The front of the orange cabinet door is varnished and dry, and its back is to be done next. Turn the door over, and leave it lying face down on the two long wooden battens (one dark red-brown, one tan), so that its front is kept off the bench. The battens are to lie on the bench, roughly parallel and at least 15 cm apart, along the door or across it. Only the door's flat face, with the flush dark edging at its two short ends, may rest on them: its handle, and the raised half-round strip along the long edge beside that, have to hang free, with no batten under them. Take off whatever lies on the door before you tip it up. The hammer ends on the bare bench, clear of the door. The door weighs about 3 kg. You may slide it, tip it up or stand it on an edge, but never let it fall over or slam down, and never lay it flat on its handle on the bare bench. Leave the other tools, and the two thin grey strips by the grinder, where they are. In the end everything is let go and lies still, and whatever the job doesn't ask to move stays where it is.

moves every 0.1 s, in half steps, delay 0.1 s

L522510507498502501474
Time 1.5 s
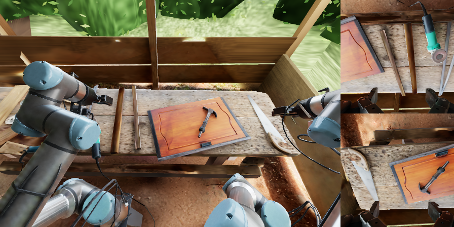C551 R627630356502587548400500505088 L420627366505587549400502506087

L543520514496504502474
L584542529492506502474
L618560541488508504490
L650574551487512505490
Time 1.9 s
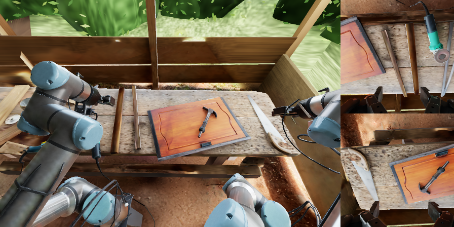C551 R627630356502587548400500505088 L426630368505588547400502508061

L674586559485514505500
L687592562483514506500
L695596564482514505500
L699598564482514505500
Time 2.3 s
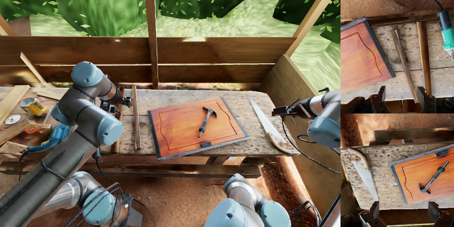C551 R627630356502587548400500505088 L447640376506591541401500513061

L702594565482514505500
L702596565482516505500
L702596565482516505500
L702596565482516505500
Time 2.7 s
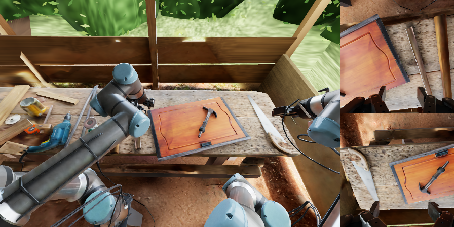C551 R627630356502587548400500505088 L468651383506594534402499519061

L703598567482516505500
L703598567482516505500
L703598567482516505500
L703598567482516505500
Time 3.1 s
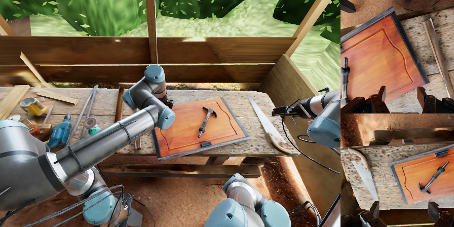C551 R627630356502587548400500505088 L495664392506597525403499526061

L703598567482514505500
L702598565483514506500
L702598565483516506500
L702600565483516506500
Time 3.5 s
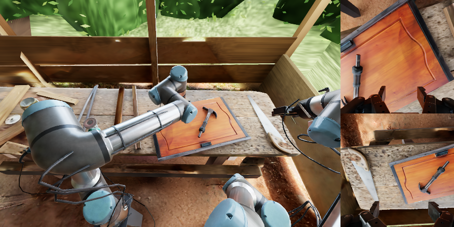C551 R627630356502587548400500505088 L519675400505598518405499532061

L702600565482516505500
L700600566482516505500
L700600566482516505500
L695608564480516506500
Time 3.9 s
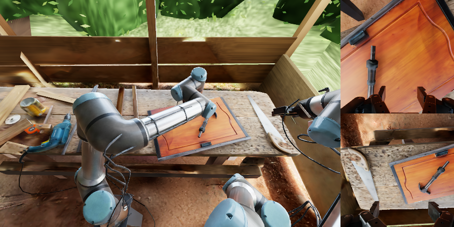C551 R627630356502587548400500505088 L543687408504599510408499538061

L690618560480516506500
L658634550485512505500
L626650539488510504500
L583638525494506501500
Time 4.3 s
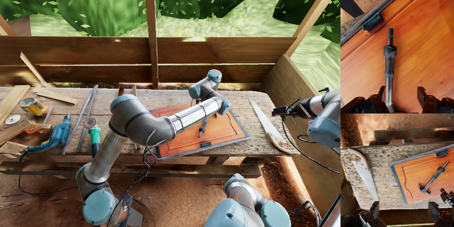C551 R627630356502587548400500505088 L562699415502600504410500543061

L550624515
L529586508
L515554503
L509532500
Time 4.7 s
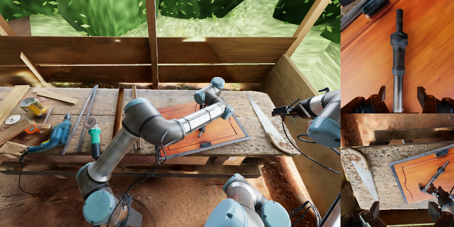C551 R627630356502587548400500505088 L570714418502600502411501545061

L504518498
L502510499
hold
hold
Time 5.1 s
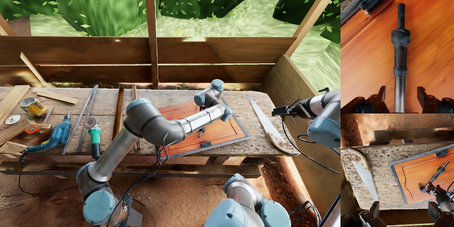C551 R627630356502587548400500505088 L571717418502600502411501545061

L500494500
L500494500
L500494500
L500494500
L500494500
L500494500
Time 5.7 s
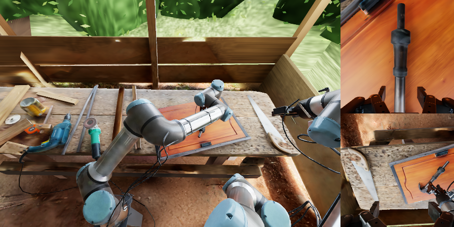C551 R627630356502587548400500505088 L570717417502600501411501545061

L500496500
L501496502
hold
hold
hold
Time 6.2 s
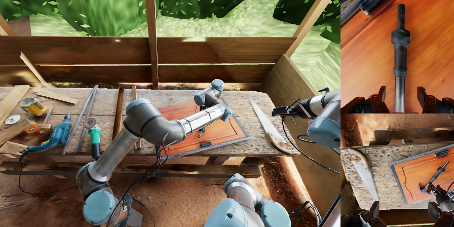C551 R627630356502587548400500505088 L571716417502600502411501545061

L499516498
L498530496499500503500
L499546494
L498562492497500504500
L497566490
L498564492496500505500
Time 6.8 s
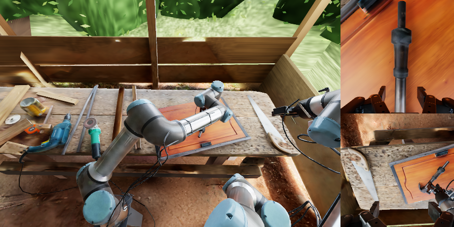C551 R627630356502587548400500505088 L571721417501600501411501545061

L496550493
L497536495
L498524496498500501460
L498516496498500501460
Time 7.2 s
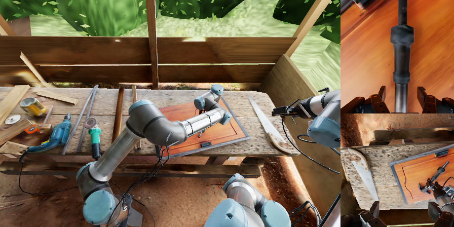C551 R627630356502587548400500505088 L570725416500600500411500545061

L499510498500500500460
L498510496
L499508498500500500460
L499506498500500500469
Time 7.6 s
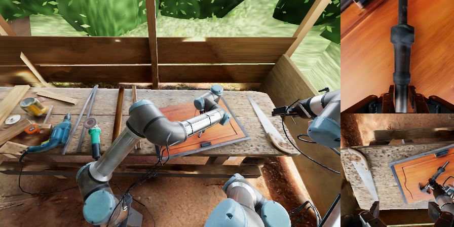C551 R627630356502587548400500505088 L570726416501600500411500545025

L499504498498500501475
L496502497498500501475
L496502497498500501475
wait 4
L497482499
L497462499
L497432499
